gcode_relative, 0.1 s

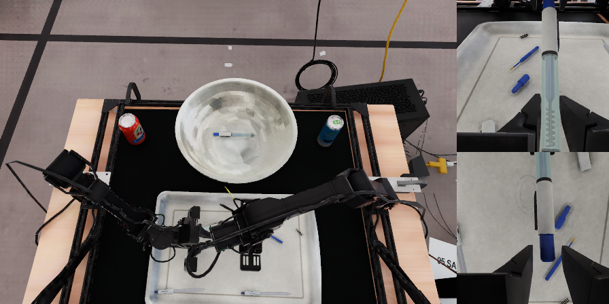R -148 -39 124, 1 5 -100, 100 -1 1, 22. L -148 50 73, 0 -94 -34, -100 0 -1, 13. Camera -307 12 1024, 43 1 -90, 2 -100 0

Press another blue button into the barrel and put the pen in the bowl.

T1 G91 G1 X0.1 Y-2.4 Z2.8 A0.0 B0.0 C0.0 S22.7
T2 G91 G1 X0.0 Y0.0 Z0.0 A0.0 B0.0 C0.0 S0.0
